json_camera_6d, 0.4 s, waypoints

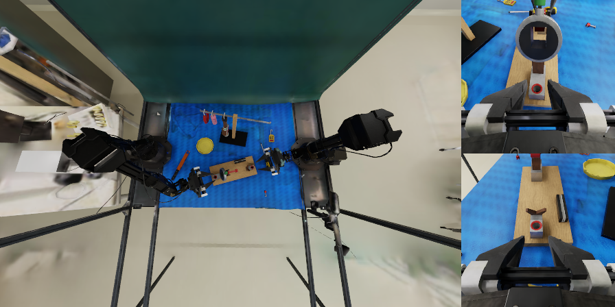R 163 69 747, -85 32 43, -25 -95 20, 37. L -99 133 705, 82 -18 54, 32 93 -19, 27. Camera 802, 0 -20 -98
{"right": {"position": [0.163, 0.069, 0.747], "rotation": [-0.467, -0.060, -0.882, -0.253, -0.947, 0.198], "gripper": 0.037}, "left": {"position": [-0.099, 0.133, 0.705], "rotation": [0.469, -0.333, -0.818, 0.324, 0.927, -0.191], "gripper": 0.027}}

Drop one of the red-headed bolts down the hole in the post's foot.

{"right": {"position": [0.163, 0.069, 0.748], "rotation": [-0.468, -0.061, -0.882, -0.253, -0.947, 0.200], "gripper": 0.037}, "left": {"position": [-0.221, 0.250, 0.712], "rotation": [0.473, -0.416, -0.776, 0.485, 0.859, -0.164], "gripper": 0.026}}
